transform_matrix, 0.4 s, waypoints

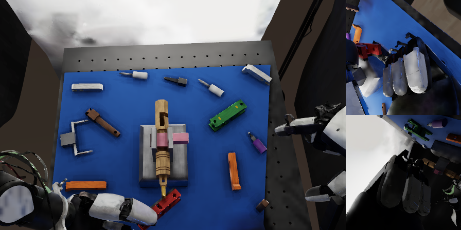R 389 -211 80, -21 88 -43, -90 -34 -25, 97, tips 41 137 67, 44 10 77, 27 75 4, 40 74 -11, 54 71 -26. L 288 51 81, 43 -90 -4, -3 3 -100, 25, tips 30 -100 71, 28 -51 74, 13 -73 13, 26 -76 -3, 41 -77 -15. Camera 174 17 684, 46 -1 -89, -2 -100 0
right matrix: 0.369 -0.905 -0.212 0.389 -0.336 -0.343 0.877 -0.211 -0.866 -0.253 -0.430 0.080; gripper: 0.097; thumb: 0.041 0.137 0.067; index: 0.044 0.010 0.077; middle: 0.027 0.075 0.004; ring: 0.040 0.074 -0.011; little: 0.054 0.071 -0.026
left matrix: -0.905 -0.025 0.425 0.288 -0.426 0.031 -0.904 0.051 0.010 -0.999 -0.038 0.081; gripper: 0.025; thumb: 0.030 -0.100 0.071; index: 0.028 -0.051 0.074; middle: 0.013 -0.073 0.013; ring: 0.026 -0.076 -0.003; little: 0.041 -0.077 -0.015

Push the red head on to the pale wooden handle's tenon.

right matrix: 0.368 -0.905 -0.213 0.389 -0.337 -0.344 0.877 -0.211 -0.867 -0.251 -0.432 0.079
left matrix: -0.897 -0.020 0.441 0.280 -0.442 0.041 -0.896 0.052 0.000 -0.999 -0.046 0.072; gripper: 0.000
